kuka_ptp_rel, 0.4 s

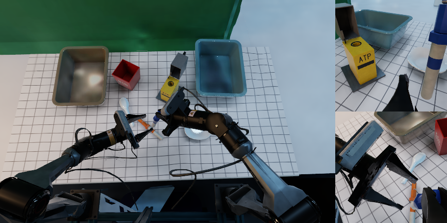R joints 26 80 -61 50 39 -51, 286 -21 243, 35 74 -58, 82 -54 -20, 7. L joints -19 89 -29 57 -54 -27, 277 36 154, 42 -87 -25, -90 -43 -2, 54. Camera 73 -32 878, 33 -2 -94, -3 -100 1

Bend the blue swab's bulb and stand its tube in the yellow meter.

R: PTP_REL {A1 -1.28, A2 7.40, A3 -13.21, A4 -14.20, A5 2.15, A6 14.90}
R: GRIP(0.0)
L: PTP_REL {A1 4.54, A2 -2.22, A3 -2.72, A4 -1.64, A5 -0.05, A6 -2.85}
L: GRIP(54.9)
